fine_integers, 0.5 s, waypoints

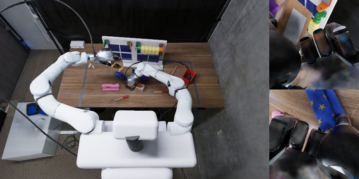R 573 99 29, 63 40 -66, 73 -58 35, 40, tips -25 -137 245, -24 -190 246, -5 -142 145, 20 -138 143, 37 -147 131. L 556 167 337, 38 -34 -86, 39 -78 48, 52, tips -47 137 233, -48 202 231, -20 155 132, 0 156 130, 15 166 116. Camera -180 -10 1308, 46 2 -89, 2 -100 -2
57317,9896,2873,-24496,-14201,-12787,4024,-2471,-13671,24520,-2428,-18981,24610,-505,-14210,14482,2048,-13797,14338,3666,-14737,13108,55570,16683,33733,25830,6780,3970,5207,-4676,13656,23288,-4847,20159,23122,-1969,15460,13237,17,15556,13017,1478,16598,11597

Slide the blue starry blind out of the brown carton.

57528,9625,2751,-24587,-14230,-12829,3942,-2485,-13638,24525,-2428,-18981,24609,-506,-14211,14481,2052,-13791,14347,3666,-14737,13107,55501,16771,33808,25818,6773,3983,2970,-4677,13652,23288,-4851,20169,23122,-1970,15461,13235,17,15556,13017,1477,16599,11596
